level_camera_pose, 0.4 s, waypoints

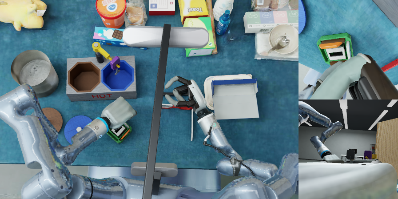R 57 1162 393, -94 -34 0, 2 -8 100, 20, tips -13 103 113, -28 124 134, -31 81 85, -49 78 81, -63 79 64. L -91 1296 323, 17 96 -23, 76 1 64, 20, tips 15 100 115, 35 121 134, 29 80 71, 47 78 67, 63 84 55. Camera 1356, 0 95 30, 100 0 0
R514790348406466500502492600020t500500500i500500500m500500500r500500500l500500500 L477824331517596477576501564020t500500500i500500500m500500500r500500500l500500500

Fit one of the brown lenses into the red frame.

R514790348406466500503492600026t500500499 L477823328507598482597497522026t500500499i500499500
